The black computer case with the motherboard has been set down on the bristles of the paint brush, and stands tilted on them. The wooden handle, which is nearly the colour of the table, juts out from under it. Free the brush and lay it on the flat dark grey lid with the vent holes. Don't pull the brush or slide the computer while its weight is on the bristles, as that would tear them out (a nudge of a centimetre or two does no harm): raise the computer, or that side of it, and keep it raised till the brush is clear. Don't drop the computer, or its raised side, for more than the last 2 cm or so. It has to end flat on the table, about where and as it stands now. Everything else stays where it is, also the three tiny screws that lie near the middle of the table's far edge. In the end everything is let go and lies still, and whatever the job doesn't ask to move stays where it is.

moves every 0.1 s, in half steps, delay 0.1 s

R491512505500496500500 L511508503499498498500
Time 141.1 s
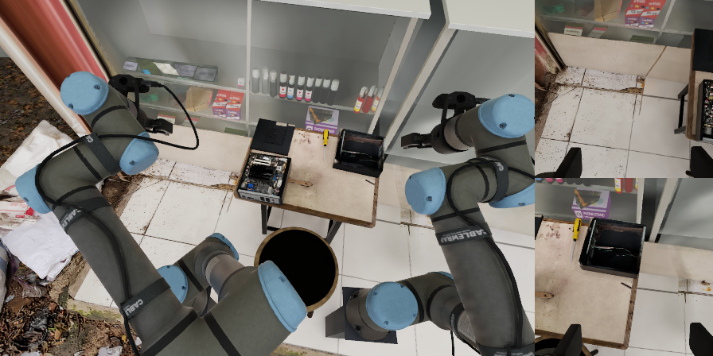C559 R609666371505588547600499492088 L423665384502588547600501494088

R482524510500494500500 L523518505497494499500
R460548520497484499500 L550538511494486496500
R448562528497478497500 L566552516493480492500
R436580534494468496493 L582564519490470489500
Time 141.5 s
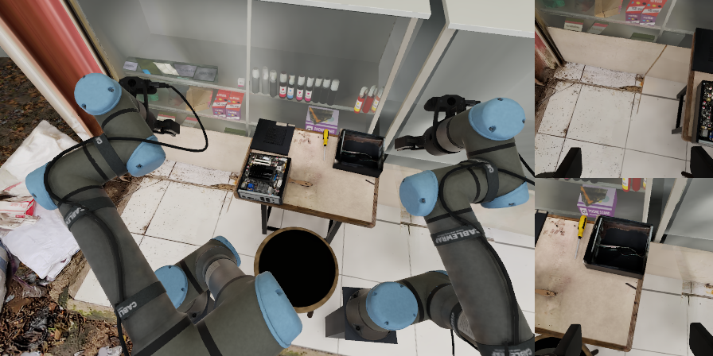C559 R605672373502588547600498498088 L428669385501589545600499500088

R434584535494462496493 L585564520487466487500
R433582533492458496489 L584564518487464487500
R437576532494458496500 L580560518487464487500
R441572530494460496492 L575558515487464487500
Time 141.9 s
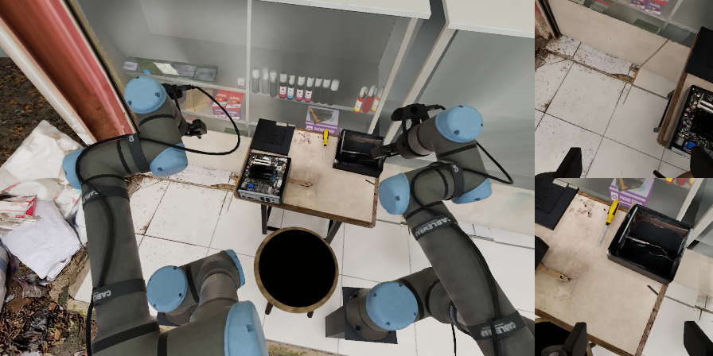C559 R593686379494590543598496521078 L443680389499592539598492521088

R443570530494460496500 L573554516487464485500
R446568527492460496493 L568552515487464485500
R448566526492460496500 L566552516487464487500
R448566526495460497493 L565550516487464487500
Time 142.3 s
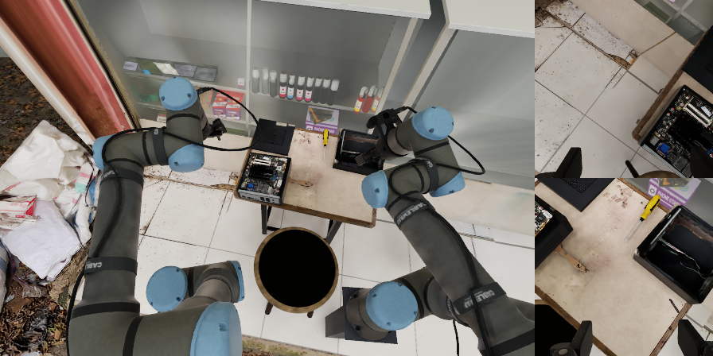C559 R583699385486592537589495545071 L456690391499595530589487543088

R448564526495458497500 L566548516487464487500
R447566524494458496492 L566548514487462487495
R449566524492458496500 L566550514487462487495
R448566526494460496492 L564552514487464487494
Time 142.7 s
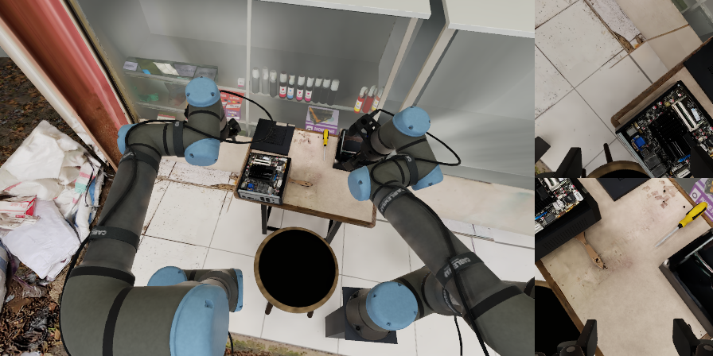C559 R573711389480594528574495567063 L468700394501598522575485564085

R448566526495460497500 L566554516487464485500
R446570527494460496492 L568556515487464487500
R444572527494460496500 L571560516487464487500
R440580529494460496493 L575566515487464487500
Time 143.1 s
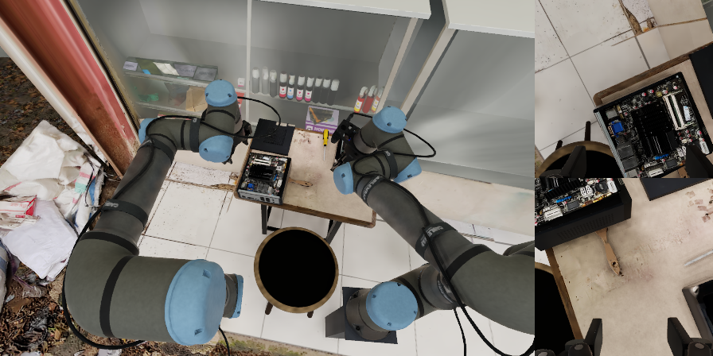C559 R564724394476595519555497584055 L480710396504599514557486581082

R437584527495460497500 L577572516487464485500
R437590525495462497494 L577578514489466487500
R437592525495464497500 L574584513490468489500
R448582520497476497500 L562578509493478492500
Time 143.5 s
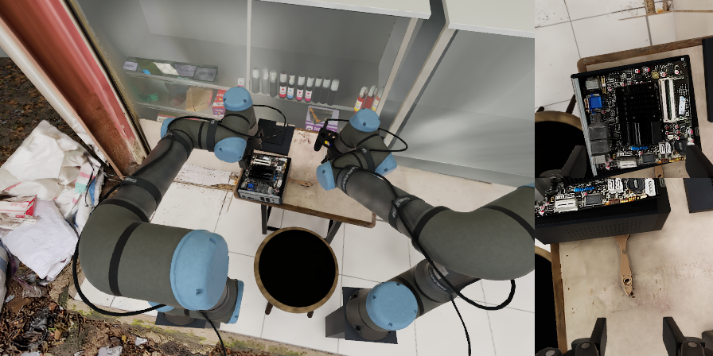C559 R553739398475596510533499595049 L494723399510599509537488592082

R457570517497486499500 L551568506494486496500
R472548510 L530548502
R480538504 L522536501
R490516501 L508518499
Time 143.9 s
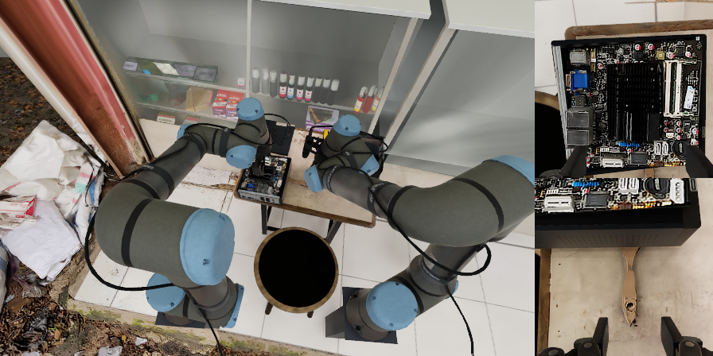C559 R546751401475597506524500597047 L502734400512599507528490595082

R496508499 L506510500
hold
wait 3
R496512501 L503514501
R492524501 L503526501
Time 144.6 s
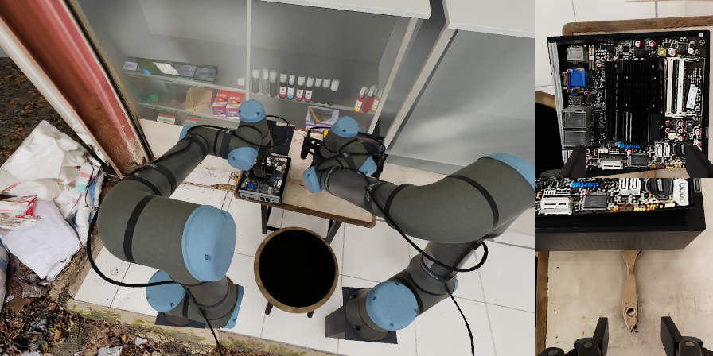C559 R545753401475597506524500597047 L503736400512599507528490595082

R488540502 L505542503
R485546501500502500500 L505548503
R485548501 L508550504
R485544501 L505546503
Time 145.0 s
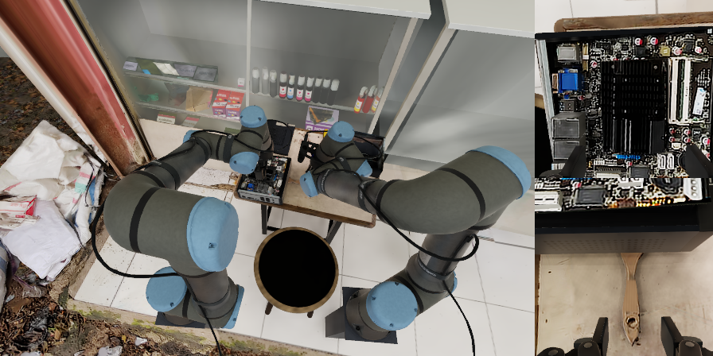C559 R543760401475597506525500597047 L504743401512599507528490595082

R490536501 L505540503
R492532503 L504536501
R494526502 L504528501
R494522500 L502522499
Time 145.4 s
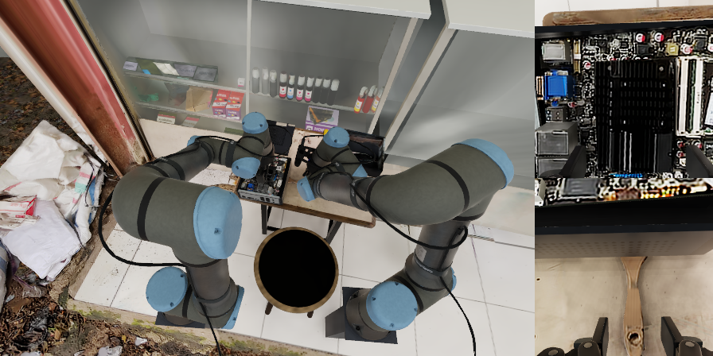C559 R541766402475597506525500597047 L505750402512599507528490595082

R496514499 L500514500
R498510501 L500512500
R500504500500500500460 L499506498500500500460
R500502500500500500460 L501504497500500500460
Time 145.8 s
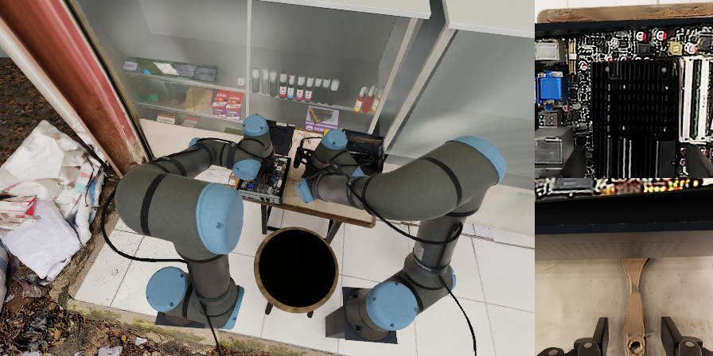C559 R540769402475597506525500597047 L505752402512599507528490595082

R500500500500500500460 L501500497500500500460
R500498500500500500469 L500500500500500500460
R500498500500500500478 L500500500500500500460
R500500500500500500479 L500500500500500500460
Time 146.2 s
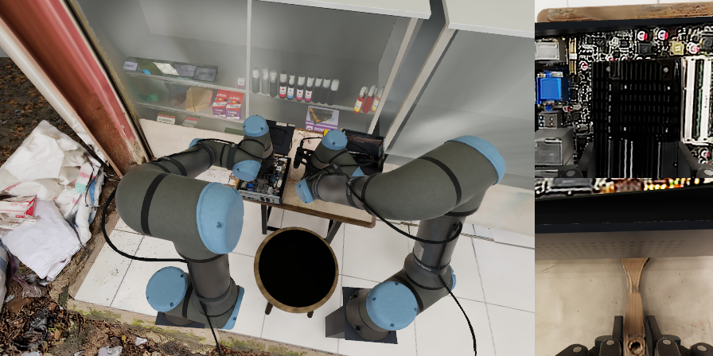C559 R540769402475597506525500597021 L505753402512599507528490595065

R500500500500500500479 L500496500500500500460
L500494500
L500486500
L501478502
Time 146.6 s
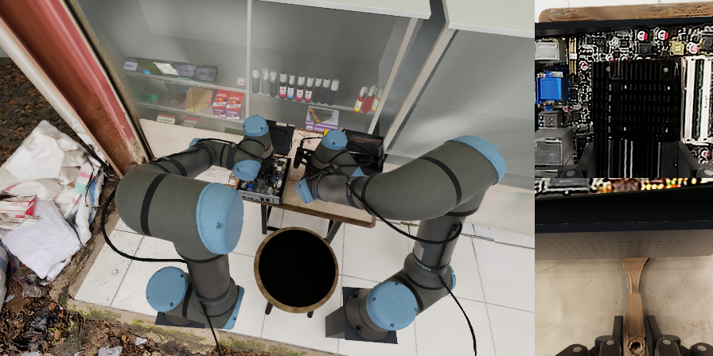C559 R540769402475597506525500597021 L505753401512599506528491595065

L501472504
L501474504
L501484504
L501490504
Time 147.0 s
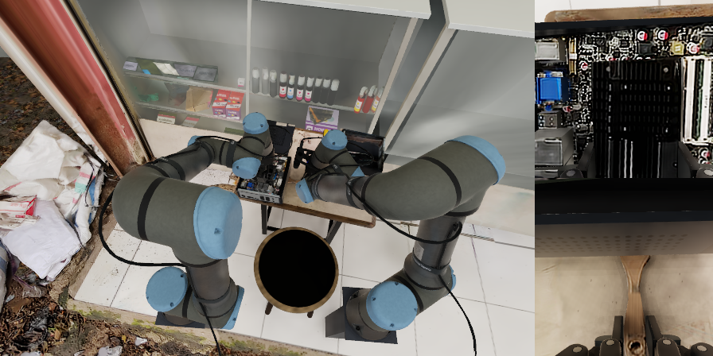C559 R540769402475597506525500597021 L505749401512599506528491595065

L501494504
L501494504
L501494504
L501494504
L501496504
hold
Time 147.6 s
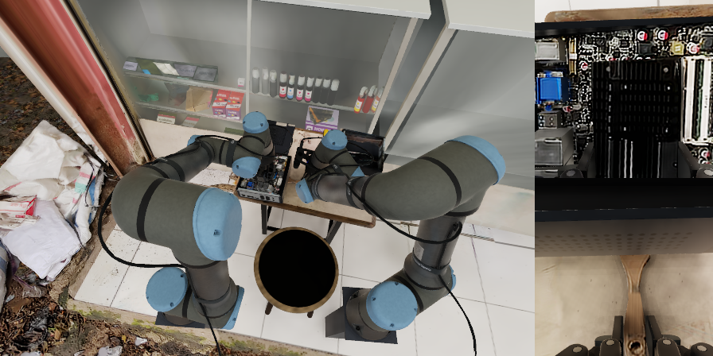C559 R540769402475597506525500597021 L505749401512599507528490595065

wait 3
R514498497
R527496493
R551492487
R564490483
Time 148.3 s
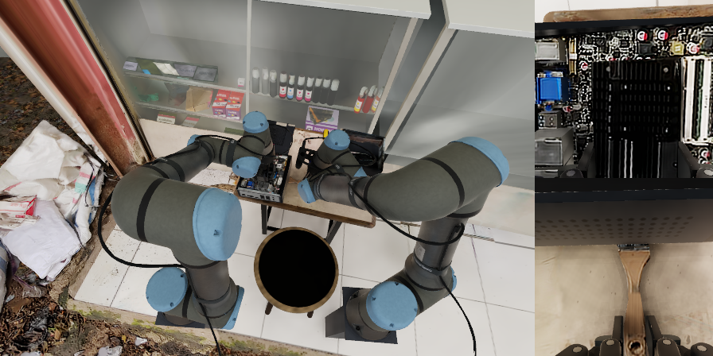C559 R543769401475597506525500597021 L505748402512599507528490595065

R573488480
R575490479
R574488481500504500490 L500506500
R575488485 L502510499501500504490
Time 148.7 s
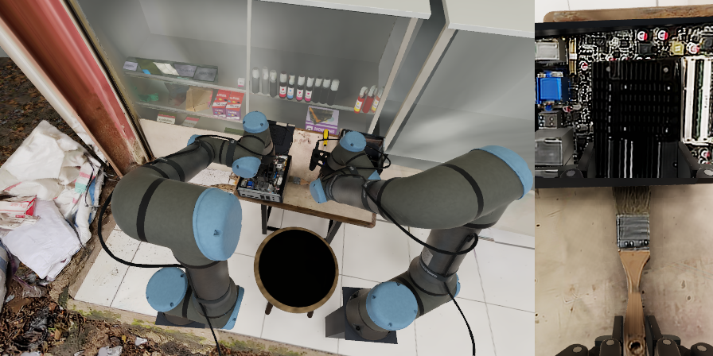C559 R556767398475597506525500597021 L505748402512599507528490595065

R561480511500512500490 L504518499501500510490
R548474535500518500490 L504524494503500514490
R520468561500526500490 L505526496503500514490
R506472568500528500490 L504522499501500510490
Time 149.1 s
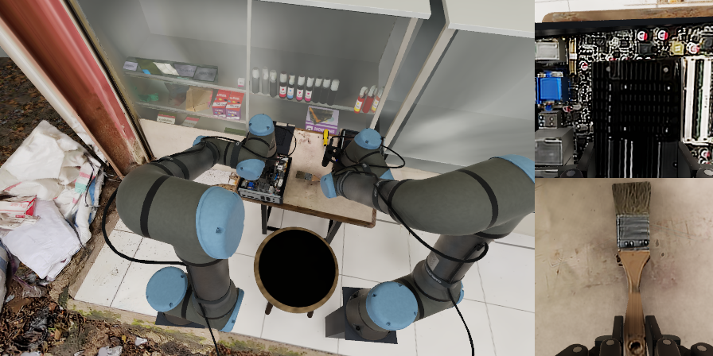C559 R566763401476597508533500594021 L506751402506599509529490595065

R493472574500530500490 L503522497500500506490
R493474572500532500490 L502516499
R490474571500532500490 L501512497
R486476570500534500490 L501510496
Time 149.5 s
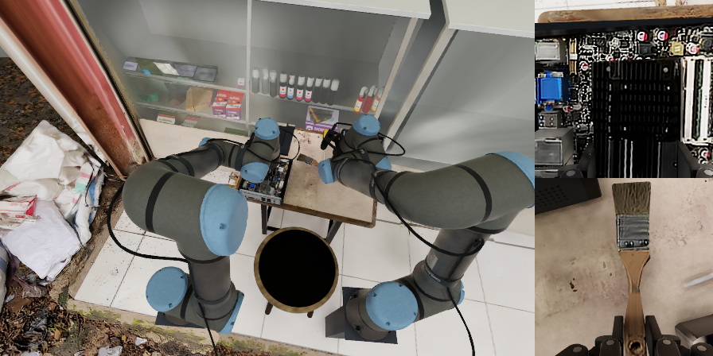C559 R565757414478597513551500586021 L507754402503599510529490595065

R477480571500534500490 L501506497498500501515
R472484568500536500490 L499506496498500501515
R463488565498534501490 L497504499498500501515
R457490561498532501490 L497504497500500500512
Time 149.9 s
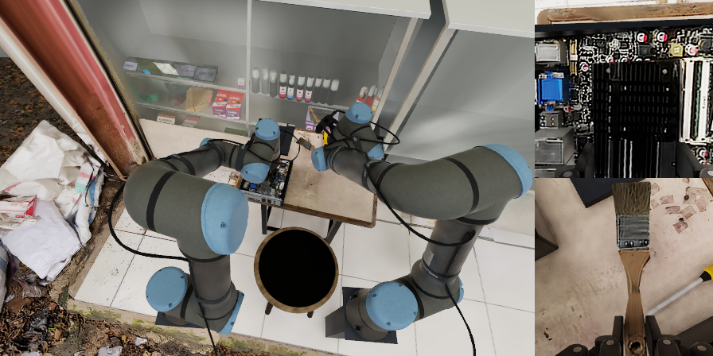C559 R561753426481597518568500573021 L507755402503600509529490595074

R448496558500530500490 L499488496
R446500552500528500490 L499474496
R439506546500524500490 L491440499
R436506543500522500490 L485420499
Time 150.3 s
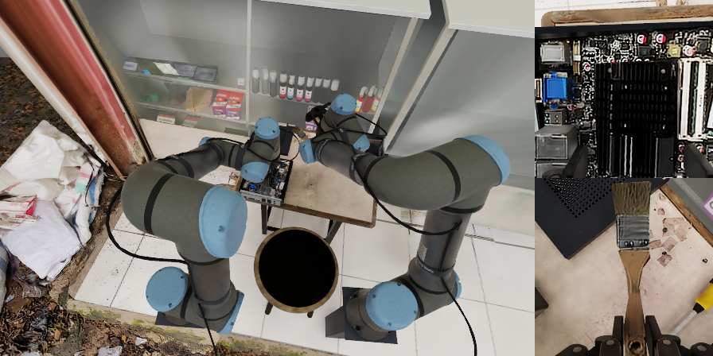C559 R552752437484596521581500559021 L507752401503600509529490595079

R432512537499514498490 L440420497
R432512536499508498490 L403436493
R431514534 L374454490
R431514532 L378458488
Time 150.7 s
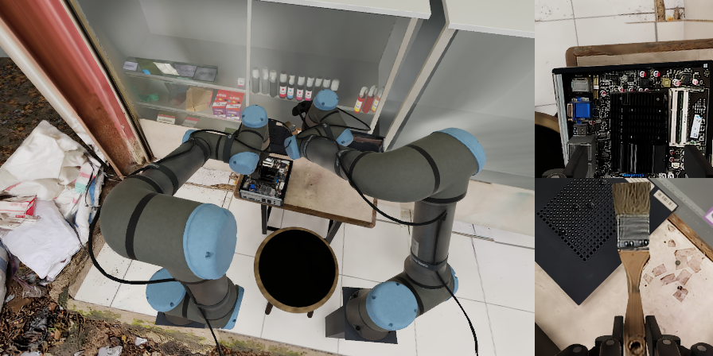C559 R540754444487597522585499552021 L495738401503600510529490595079

R432520529 L396468491
R431524527 L411474492
R436530524 L441484493
R439534520 L458488493
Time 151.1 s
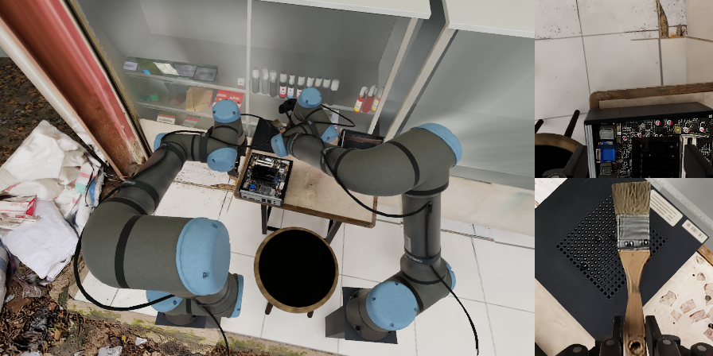C559 R527757449487597522585499552021 L476732400503599510529490595079

R451534512 L482496496
R459532510 L491500497
R474524504
R482518504
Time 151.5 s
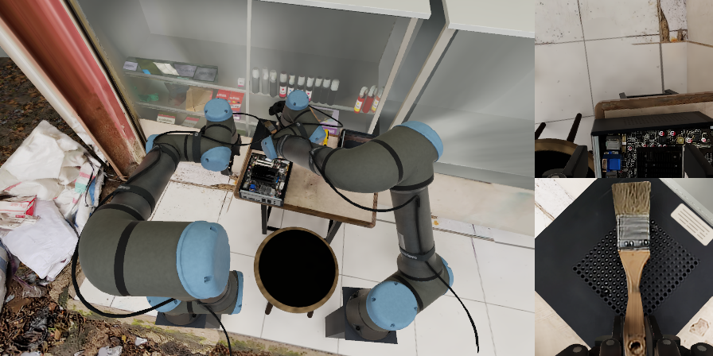C559 R519762451487597522585499552021 L473731399503600510529490595079

R492510501
R496506501
hold
hold
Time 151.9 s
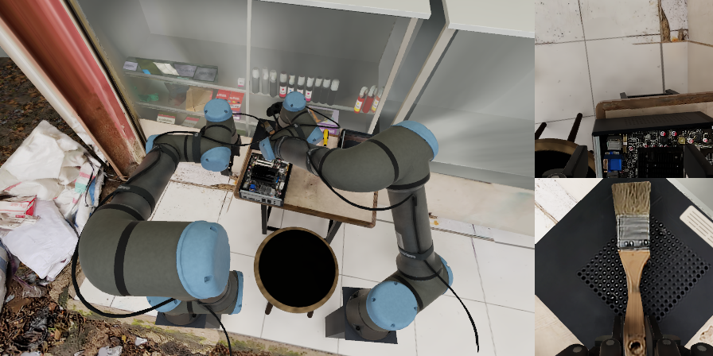C559 R517764452487597522585499552021 L472731399503600509529490595079

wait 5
R500506500
R498512501
R500512500
R499512498
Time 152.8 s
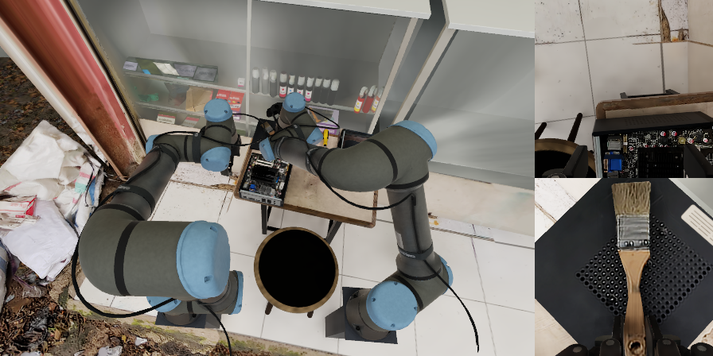C559 R517765452487597522585499552021 L472731399503600509529490595079

R499506498500500500525
R501504497498500501525
R501500497498500501525
R501500497498500501517
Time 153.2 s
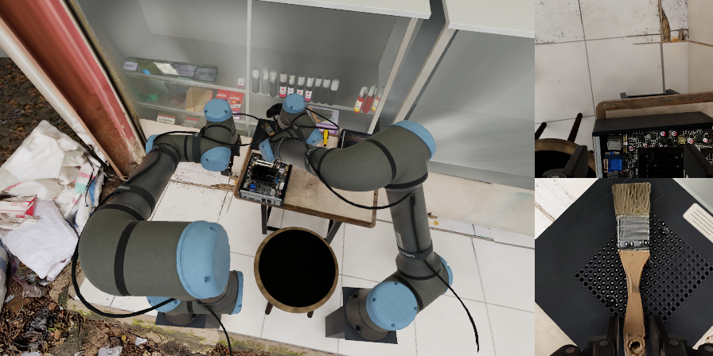C559 R517766452487597522585500552035 L472731399503600509529490595079

R500488500
R502476499
R503450497
R505432496
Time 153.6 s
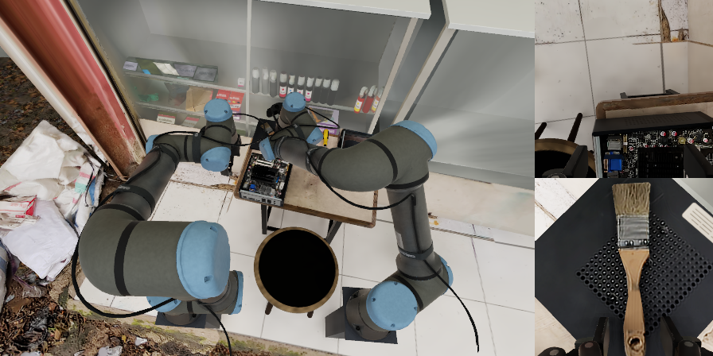C559 R517764452487597521585500552046 L472731399503600509529490595079

R513410494
R520400491
R523402488
R523414488
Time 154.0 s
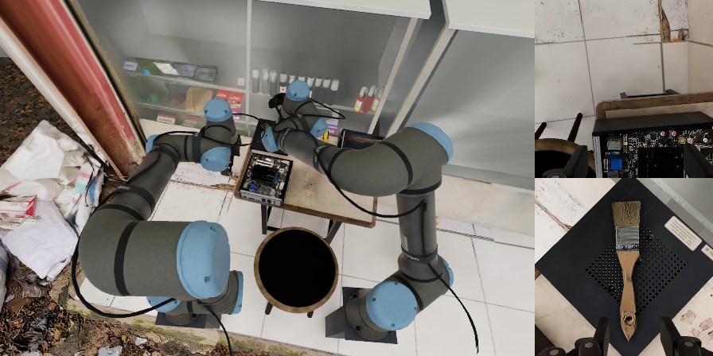C559 R519749450487597522585500552046 L472731399503600509529490595079

R518438490
R515452493
R507474496
R504486499
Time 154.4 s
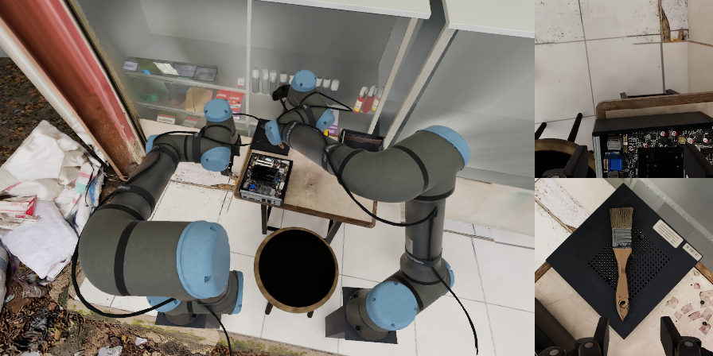C559 R523739448487597522585500552046 L472731399503600509529490595079

R502494499
R502496499
R500496500
hold
hold
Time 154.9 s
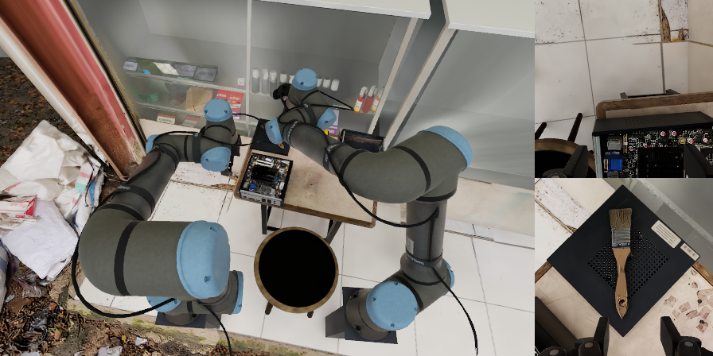C559 R523738448487597522585500552046 L472731399503600509529490595079

hold
hold
hold
hold
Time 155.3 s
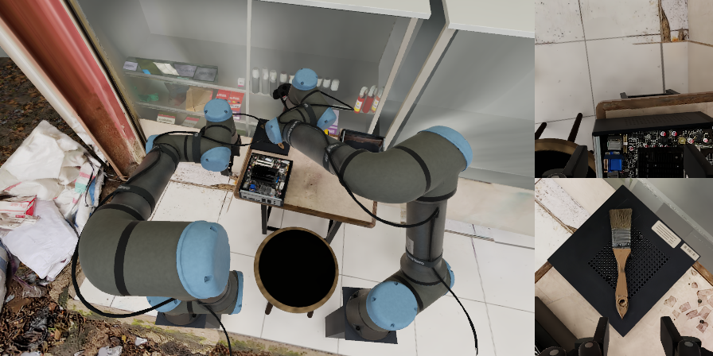C559 R523737448487597522585500552046 L472731399503600509529490595079

hold
hold
hold
hold
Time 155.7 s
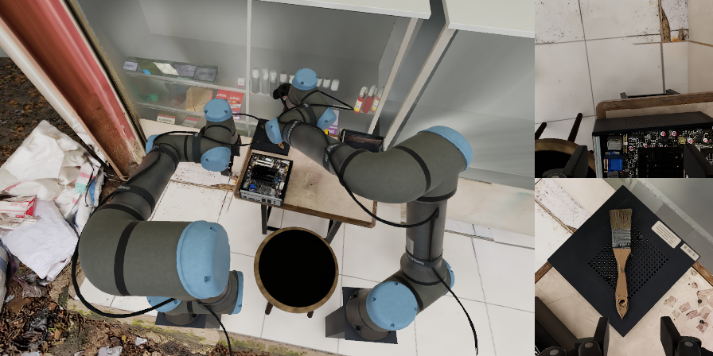C559 R523737448487597522585500552046 L472731399503600509529490595079

hold
hold
hold
hold
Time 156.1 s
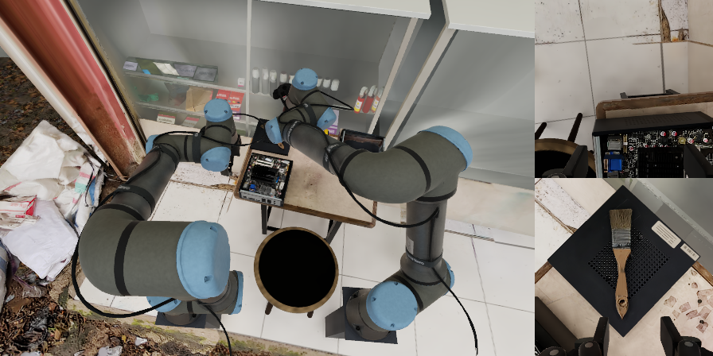C559 R523737448487597522585500552046 L472731399503600509529490595079

done
